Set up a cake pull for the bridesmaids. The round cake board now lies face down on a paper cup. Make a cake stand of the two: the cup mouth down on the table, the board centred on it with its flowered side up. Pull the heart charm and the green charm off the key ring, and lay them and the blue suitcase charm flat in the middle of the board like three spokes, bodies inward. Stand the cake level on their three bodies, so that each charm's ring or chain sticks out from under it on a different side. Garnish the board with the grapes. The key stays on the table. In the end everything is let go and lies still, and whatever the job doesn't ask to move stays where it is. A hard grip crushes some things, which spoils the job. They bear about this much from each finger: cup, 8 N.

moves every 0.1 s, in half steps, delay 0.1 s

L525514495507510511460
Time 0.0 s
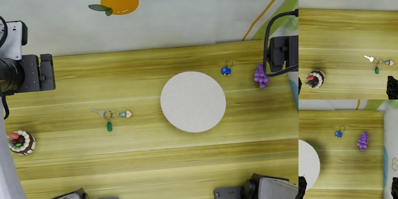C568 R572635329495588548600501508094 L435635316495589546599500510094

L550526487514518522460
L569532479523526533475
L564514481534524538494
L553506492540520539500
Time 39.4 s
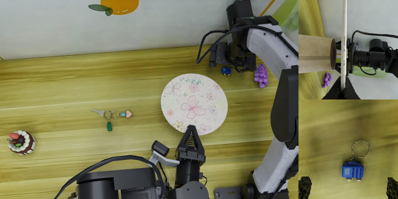C568 R558700356502599516599500487084 L525679301513504599504400504003

L500510500
L500512500
L500514498
L498512500
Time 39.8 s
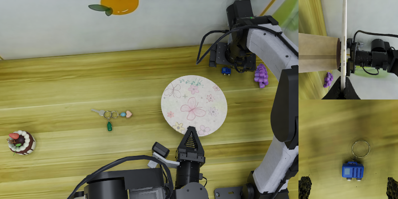C568 R558700356502599516599500486084 L525681301512504599503400504003

L498510500
L498506500
hold
hold
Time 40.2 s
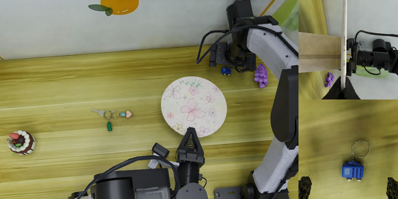C568 R558700356502599516599500486084 L525682300512504599502400503003

hold
hold
hold
R502512498500502502462 L498502500500500502532
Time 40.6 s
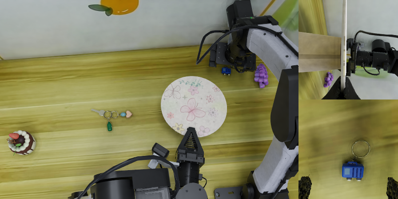C568 R558700356502599516599500486084 L525682300512503599501400503003

R506522497500504502462 L498502500500500502532
R507528493500506500480 L498502500500500502522
R507534491498506500500
R506532487
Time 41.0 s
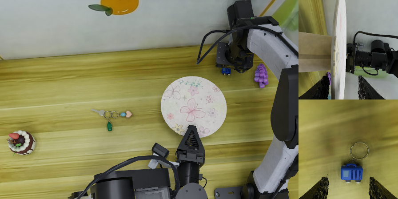C568 R559701356502599517599500485046 L525682300512503599501400503034

R505530490
R505530490
R505532490
R505536490
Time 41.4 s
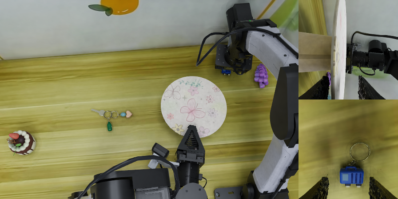C568 R559703356503599516599500484046 L525682300512503599501400503034

R505530490
R505524492
R505518490
R505516490
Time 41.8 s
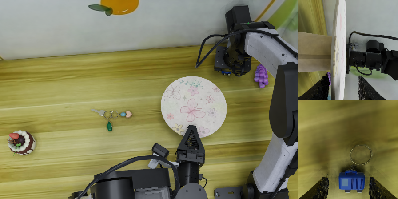C568 R559706356503599516599500484046 L525682300512503599501400503034

R505516489
R505516489
R505512490
R502506496
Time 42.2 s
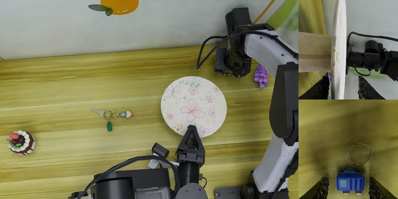C568 R559707355503599516599500483046 L525682300512503599501400503034

hold
hold
R500502500502500500474 L495502471500508502500
R500502500502500500474 L492502443500514502500
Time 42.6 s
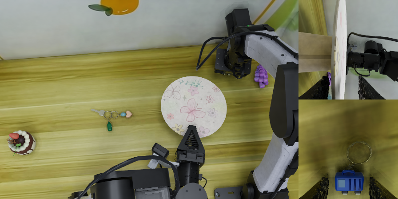C568 R559707355503599516599500483040 L525682300513504599502400503034

R500502496500500500486 L488498428498518500500
R503502494498500500493 L485486434497516492500
R501486494498500500493 L471478471491510487500
R501472494498500500493 L462482500485506486500
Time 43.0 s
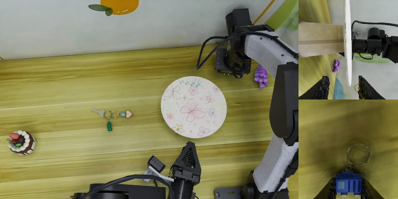C568 R559707355502599517599500483028 L523684289524505597507400504034

R499442492498506500490 L453490521479504492500
R495414489500510500490 L455500527476508495500
R495402491502512500490 L465514524478510502500
R487384489506524501490 L459524524473516505500
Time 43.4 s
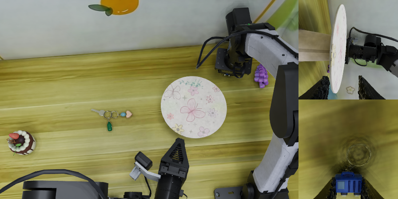C568 R560705354503599514598500480027 L515679291525510596500401511034

R480378478506536499490 L455522527467520504500
R483402476504530498490 L464514520474516501500
R475402467502534500490 L466514516470518501500
R474398463500540500490 L462526518467522506500
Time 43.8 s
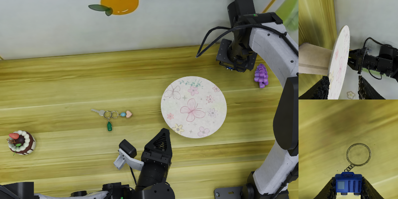C568 R558694352505599515594500466027 L507678296529520593501402521034

R479410470500534500490 L466522516471518505500
R476400465504538498490 L466516512470520503500
R475398455502542498490 L469524509467526508500
R468396444502550498490 L458518517465524506500
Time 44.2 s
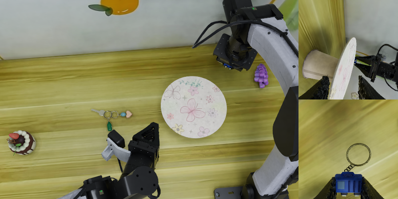C568 R555685349508599513586500449027 L499680301532533589503406534034

R465396438504554498490 L464498514468528498500
R460418421502556498490 L479492510468534498500
R458438409500558498490 L485482508470536495500
R472454428500542498490 L508470501481534490500
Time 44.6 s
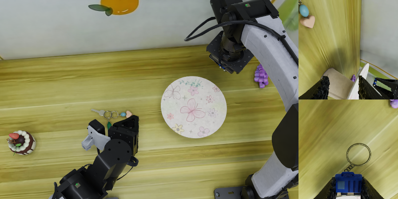C568 R549676342511599512572501430027 L486684306532549581506414550034

R472468424498544498490 L508464501485534488500
R473478415498548496490 L501460508483534488500
R480482425496538496490 L496456516491524487500
R474484423498540496490 L488454521487528487500
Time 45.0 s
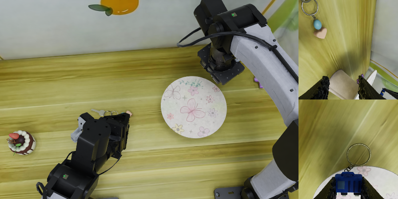C568 R542675333513599510556501417027 L480685308536560571509422562034

R476488423500546496490 L481456522483536486500
R484488430498538496490 L479452528489528489500
R478488429498536498490 L481454528489532487500
R479490431500540498490 L479458524485538486500
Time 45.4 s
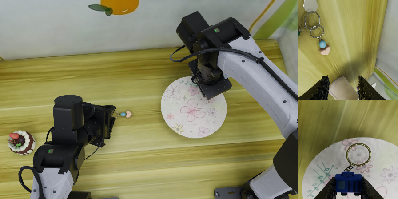C568 R536677325515599507539501408027 L473685312541570559511432573034

R482492430498536498490 L464456532487530489500
R490486445498526498490 L460468536483532490500
R500480464498518498490 L461482526477534489500
R507476473498510498490 L472478521485526488500
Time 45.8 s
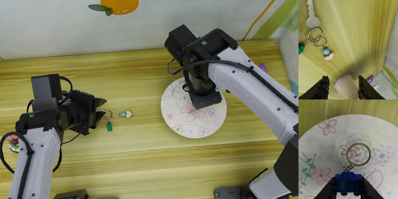C568 R533679319516598505525501403027 L465685317548577543518444581034

R507476473 L485502512483524488500
R507476473 L500520498481524488500
R507476473 L500526504479518488500
R509478475 L499522508483514490500
